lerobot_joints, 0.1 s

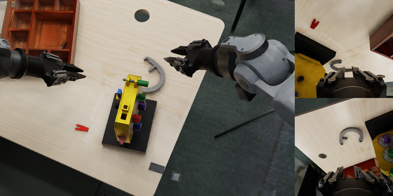R joints 28 70 -77 82 -98 26 9, 557 167 178, 20 68 -71, -96 28 -1, 28. L joints 146 3 -81 -90 110 -5 -37, 456 376 97, 47 -55 -69, 65 75 -15, 19. Camera 108 33 1015, 35 15 -92, 40 -92 0
{"right_j1.pos": 28.4, "right_j2.pos": 70.3, "right_j3.pos": -77.3, "right_j4.pos": 81.6, "right_j5.pos": -97.6, "right_j6.pos": 25.6, "right_j7.pos": 9.4, "right_grip.pos": 31, "left_j1.pos": 146.4, "left_j2.pos": 3.0, "left_j3.pos": -81.3, "left_j4.pos": -89.6, "left_j5.pos": 109.7, "left_j6.pos": -5.2, "left_j7.pos": -37.2, "left_grip.pos": 22}

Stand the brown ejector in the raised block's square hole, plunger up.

{"right_j1.pos": 27.3, "right_j2.pos": 70.6, "right_j3.pos": -77.9, "right_j4.pos": 81.8, "right_j5.pos": -96.0, "right_j6.pos": 24.8, "right_j7.pos": 5.8, "right_grip.pos": 32, "left_j1.pos": 145.9, "left_j2.pos": 2.6, "left_j3.pos": -81.7, "left_j4.pos": -90.3, "left_j5.pos": 108.9, "left_j6.pos": -8.2, "left_j7.pos": -34.6, "left_grip.pos": 21}
